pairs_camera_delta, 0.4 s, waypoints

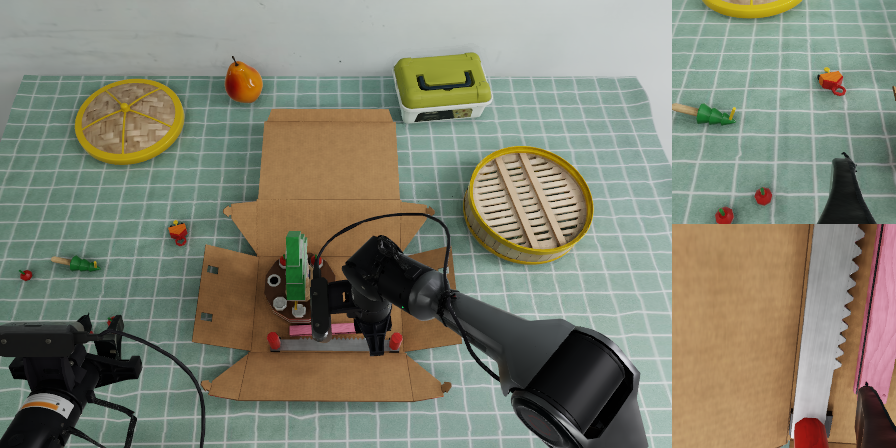R 54 154 825, 4 47 88, -8 -88 47, 19. L -304 131 664, 0 -51 86, 100 0 1, 35. Camera 851, 0 -47 -88

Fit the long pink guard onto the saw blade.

R: position x=-4 y=-6 z=-6 rotation rx=+0.7 ry=-1.0 rz=+0.4 grip=-1 | L: position x=+0 y=+0 z=+0 grip=+1
